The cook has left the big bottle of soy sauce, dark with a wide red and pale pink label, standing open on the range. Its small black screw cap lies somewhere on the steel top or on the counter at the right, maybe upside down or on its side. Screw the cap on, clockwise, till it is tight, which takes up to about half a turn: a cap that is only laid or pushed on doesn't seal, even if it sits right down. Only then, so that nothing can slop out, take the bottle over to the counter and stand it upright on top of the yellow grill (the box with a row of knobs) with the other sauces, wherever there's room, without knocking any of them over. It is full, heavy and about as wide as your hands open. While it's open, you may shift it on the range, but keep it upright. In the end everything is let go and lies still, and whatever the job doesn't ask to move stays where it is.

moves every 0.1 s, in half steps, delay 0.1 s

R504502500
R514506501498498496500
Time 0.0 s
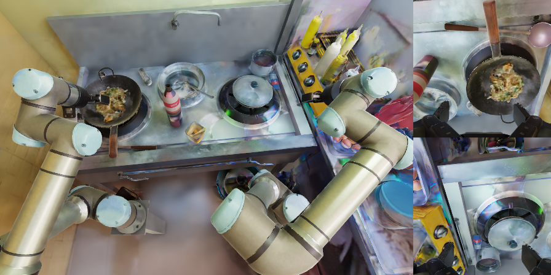C562 R607666380501587549400500501087 L389667379499588548400499499087

R530514504496494494500
R548524506493490490500
R564532505491486486500
R578540504489484485500
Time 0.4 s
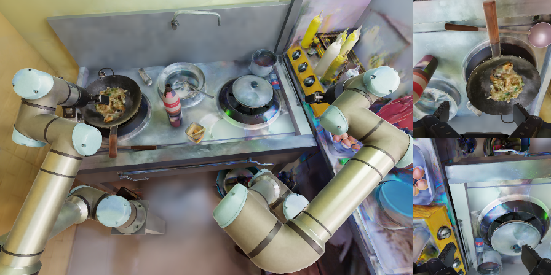C562 R616670381503589546400507494087 L389667379499588548400499499087

R590548501487480483500
R602554497487478483500
R610560490485474481500
R617566484481474481500
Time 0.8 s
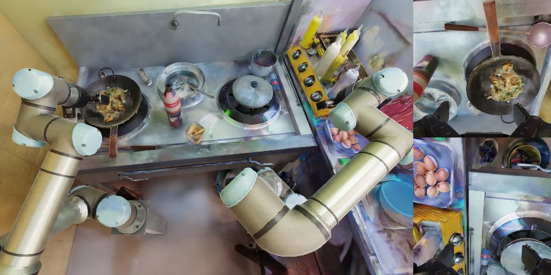C562 R632679380507591540403516481087 L389667379499588548400499499087

R621572476479470481500
R624578468477468481500
R624580460477466483500
R622584454477466485500
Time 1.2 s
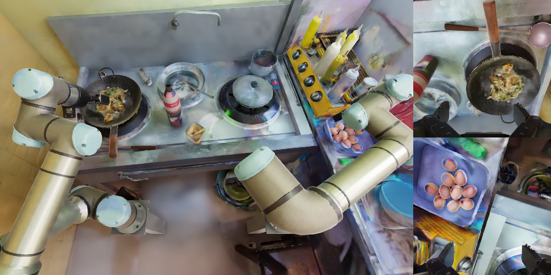C562 R654692375511595529411523460087 L389667379499588548400499499087

R617586444475466489500
R613588438476464491500
R607588430476464493500
R598586427478464495500
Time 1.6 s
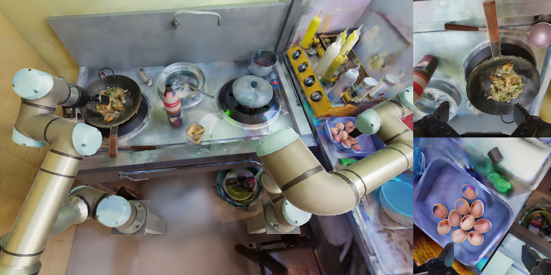C562 R675708365513598517424520438087 L389667379499588548400499499087

R590584423478464497500
R580580424478466499500
R570578424480466501500
R560572427482470501500
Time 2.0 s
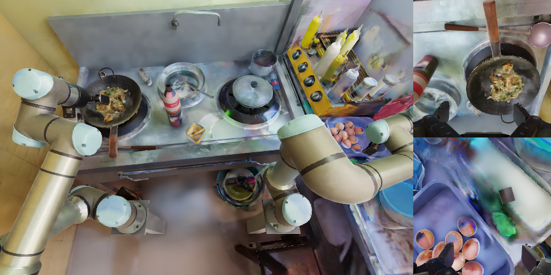C562 R691724349511599505442510419087 L389667379499588548400499499087

R553566431484472503500
R543558438486476503500
R533550446488478505500
R526540455492482504500
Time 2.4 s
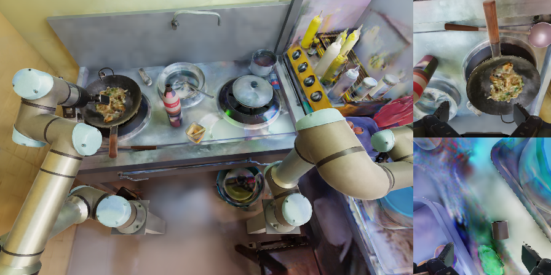C562 R699734339509600498455502411087 L389667379499588548400499499087

R518528465494488502500
R511518477496494502500
R503508490
R502504498
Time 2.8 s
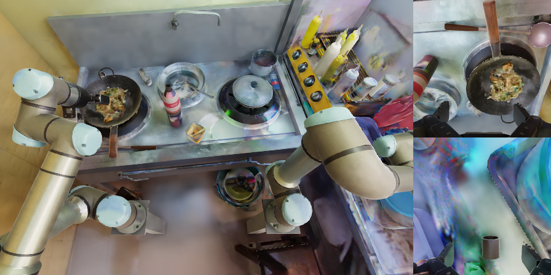C562 R700737335507600496459500409087 L389667379499588548400499499087

hold
hold
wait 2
R496510500502498502462
R490520499502498506462
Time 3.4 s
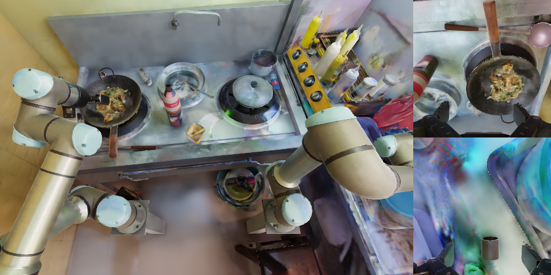C562 R700738335507600497459500409079 L389667379499588548400499499087

R486528499504498508463
R490518499502500506479
R490516501502500504494
R490516501502500504500
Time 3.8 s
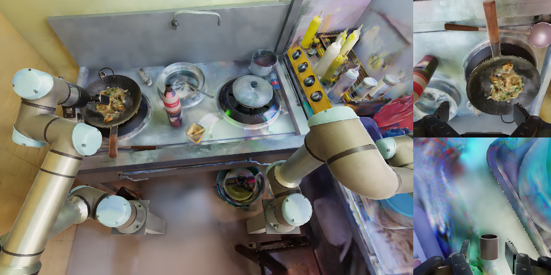C562 R699741335504600498459500409050 L389667379499588548400499499087

R488522501
R490520499502498506500
R492514500
R494514500
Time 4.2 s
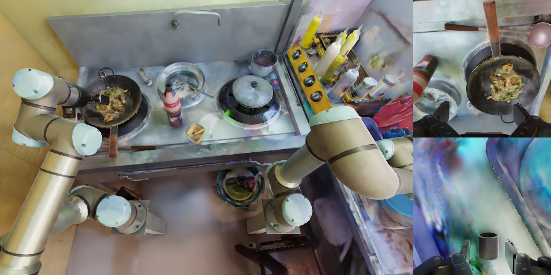C562 R697744335501600499460500408049 L389667379499588548400499499087

R498512500
R496516500
R496514500
R496514500
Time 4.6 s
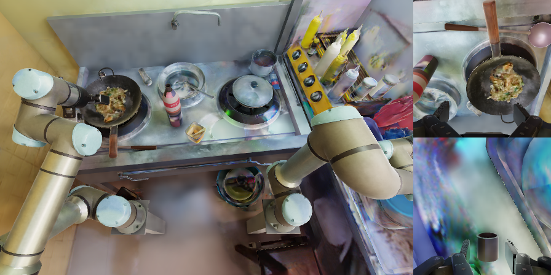C562 R697746335501600499460500408049 L389667379499588548400499499087

R498512500502500502500
R498510500
R498508500
R498508500
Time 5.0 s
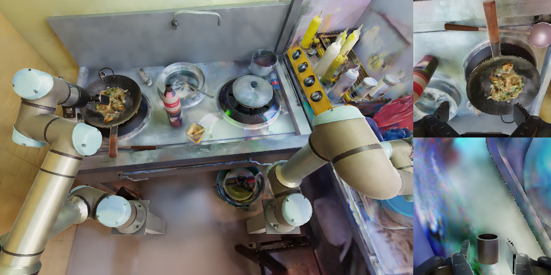C562 R697748335500600500460500408049 L389667379499588548400499499087

R498508500
R498508500
R498508500
R498508500
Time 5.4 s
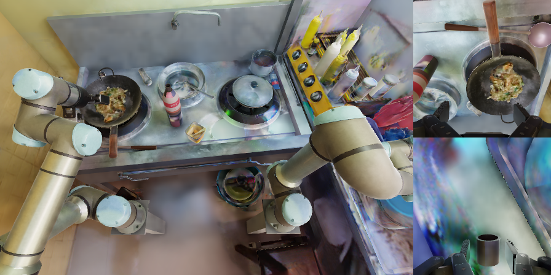C562 R697749335500600500460500408049 L389667379499588548400499499087

R498508500
R498508500
R498508500
R498508500
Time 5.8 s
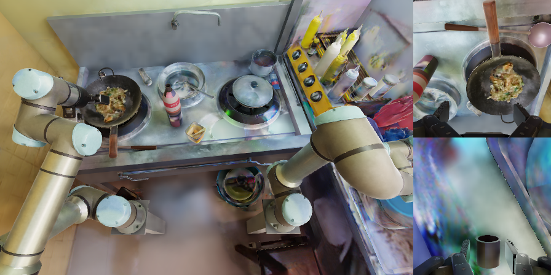C562 R697750335500600500460500408049 L389667379499588548400499499087

R498506500
R498506500
R498506500
R498506500
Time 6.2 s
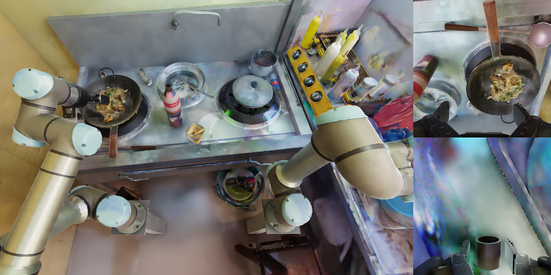C562 R697751335500600500460500408049 L389667379499588548400499499087

R498504500
hold
hold
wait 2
R500500500500500500460
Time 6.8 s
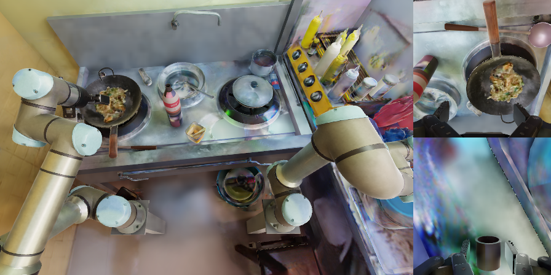C562 R696751335500600500460500408049 L389667379499588548400499499087

R500500500500500500460
R500500500500500500460
R500500500500500500468
R500500500500500500470
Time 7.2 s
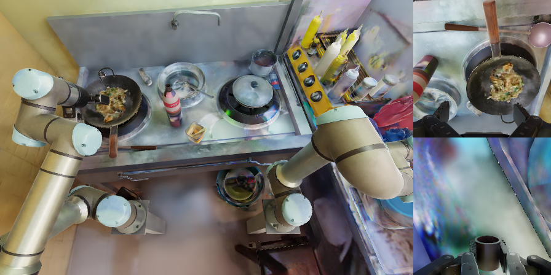C562 R696751335500600500460500408031 L389667379499588548400499499087

R500500500500500500470
R500500500500500500470
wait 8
R504480508500504496490
R511422527505510484490
R515338557512520465490
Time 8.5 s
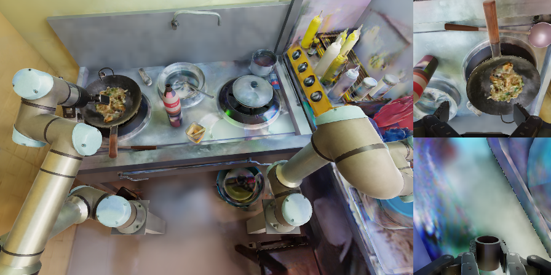C562 R697744338506600502457504410031 L389667379499588548400499499087

R502260580523528449490
R471206592533534442490
R469298560526522461490
R443290555532522462490
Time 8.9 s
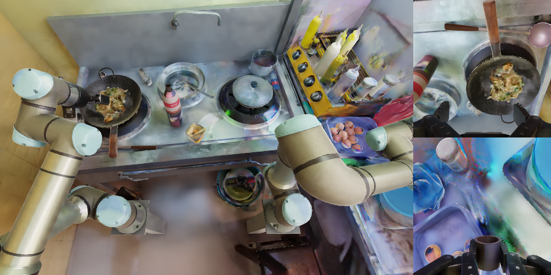C562 R694702350535593514448531421031 L389667379499588548400499499087

R414276548538522462490
R422298542534518466490
R413330527533512472490
R415360516529510478490
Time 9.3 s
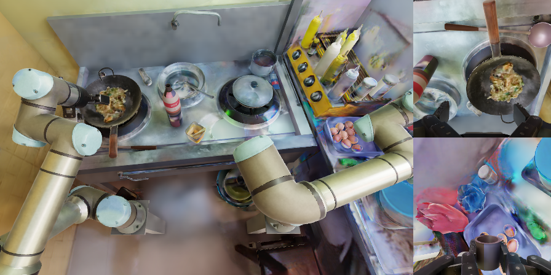C562 R683673357553581525448554434031 L389667379499588548400499499087

R409354515531510478490
R456436504514504491490
R488482501
hold
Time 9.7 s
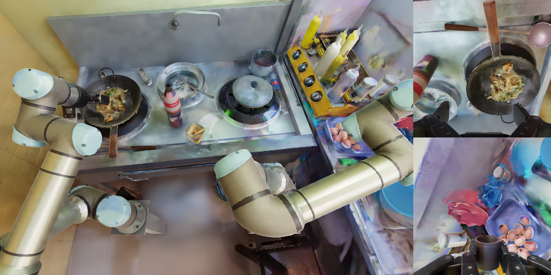C562 R671655358561572533451567444031 L389667379499588548400499499087

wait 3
R496500504
R491506514502494502490
R480512531502486506490
R465522550503478512490
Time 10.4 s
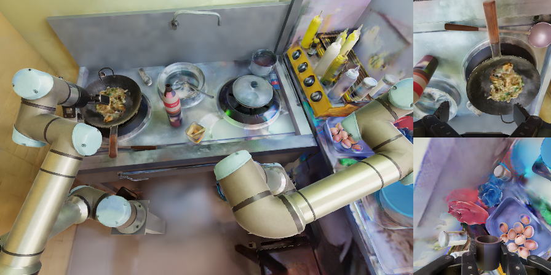C562 R670655361559572536453567443031 L389667379499588548400499499087

R449528567501472516490
R432530582503466520490
R417532592505460522490
R397534599507454526490
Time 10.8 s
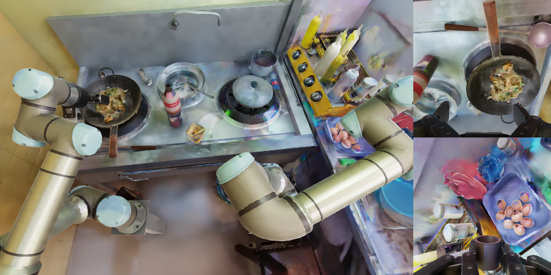C562 R656661377539578549458562434031 L389667379499588548400499499087

R377534604508448530490
R357528606508444534490
R337522603510442536490
R319514597512440539490
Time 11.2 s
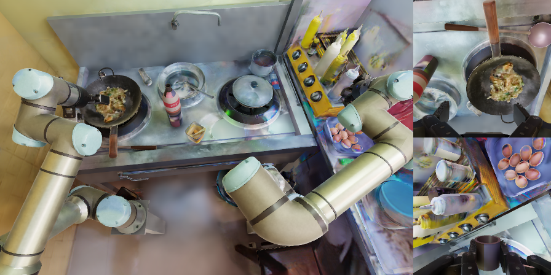C562 R634666393508580560469559425031 L389667379499588548400499499087

R304506586512440543490
R292494577514440547490
R285480561515440549490
R278466550517442553490
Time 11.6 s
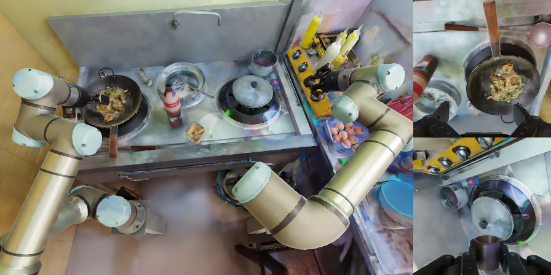C562 R592665409457568559482558421031 L389667379499588548400499499087

R280452535515444557490
R283440525515450559490
R294428515513454561490
R304420508511460564490
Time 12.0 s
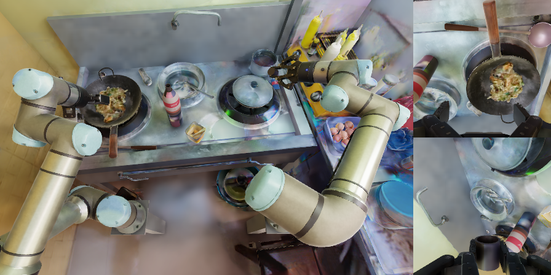C562 R553654413419539545485559421031 L389667379499588548400499499087

R318414505509464566490
R334412507505472566490
R348414510501478564490
R363422515497486562490
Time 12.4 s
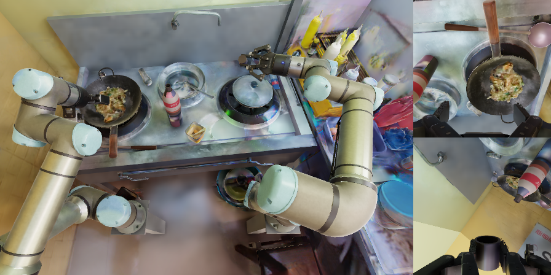C562 R526640414405505531477555420031 L389667379499588548400499499087

R373432521493492558490
R385446530489500555490
R392464536485504549490
R398482541480510543490
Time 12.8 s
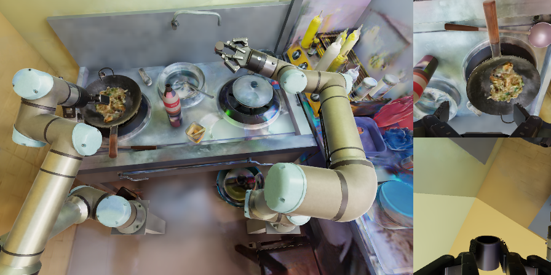C562 R502630420409471531460536416031 L389667379499588548400499499087

R402502543478512537490
R404520545474516531490
R406540543473520523490
R408556537473522515490
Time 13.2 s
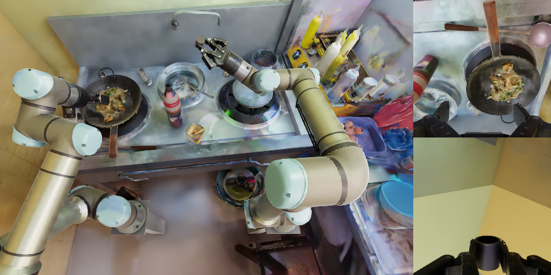C562 R487632427418461543448516416031 L389667379499588548400499499087

R411570531472524509490
R415582522472522503490
R419590514472524497490
R424598506474522491490
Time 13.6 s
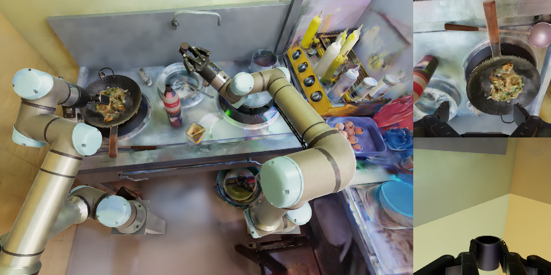C562 R469649431428470563435499424031 L389667379499588548400499499087

R430598498477522489490
R437598491479518485490
R445594485481518485490
R453588480483516483490
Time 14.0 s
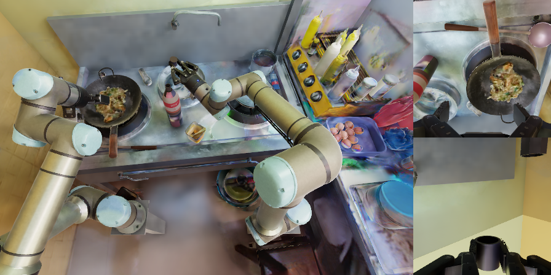C562 R459664430433483573427495432031 L389667379499588548400499499087

R459580478487514483490
R467570478489512483490
R475558479491510486490
R481546483491508488490
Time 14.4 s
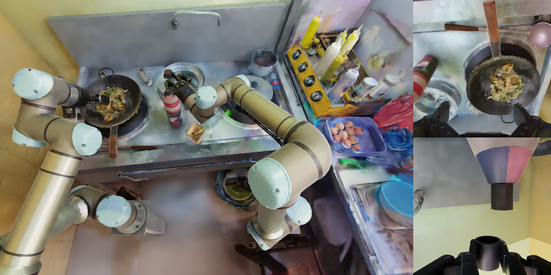C562 R453677426439495579421498438031 L389667379499588548400499499087

R487534487493504490490
R492520492496502494490
R498510496
hold
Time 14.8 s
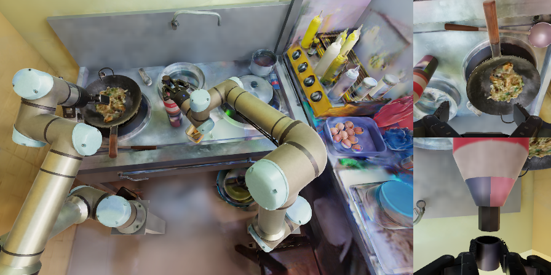C562 R451682424440500580420500440031 L389667379499588548400499499087

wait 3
L504496506498498498500
L515486521494492494500
L532474542486484491500
L549466566477476487500
